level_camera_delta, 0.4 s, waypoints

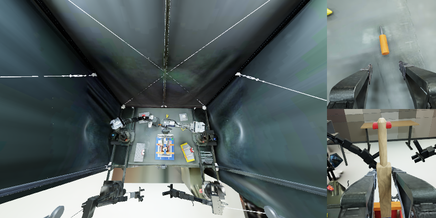R 30 911 50, -1 -2 -100, -100 1 1, 21. L -84 1187 352, 65 76 -7, -14 2 -99, 42. Camera 1234, 1 90 43, 100 -1 0

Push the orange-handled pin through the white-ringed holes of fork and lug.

R500500500500500500486 L527529499500500499501
